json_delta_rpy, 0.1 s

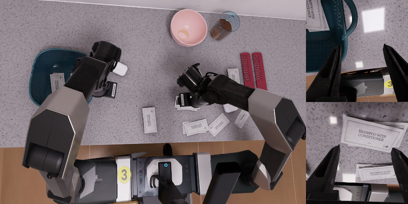R 264 -85 55, 1 0 -100, 6 -100 0, 68. L 288 233 109, -1 -1 -100, -15 -99 1, 58. Camera 152 197 857, 14 -18 -97, -2 -98 18

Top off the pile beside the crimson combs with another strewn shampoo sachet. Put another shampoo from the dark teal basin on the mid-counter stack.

{"right": {"position": {"x": -5.2, "y": 12.5, "z": -0.1}, "grip": 0.73}, "left": {"position": {"x": 5.3, "y": 11.0, "z": -0.7}, "rotation": {"roll": 0.0, "pitch": 0.0, "yaw": -0.3}, "grip": 0.62}}
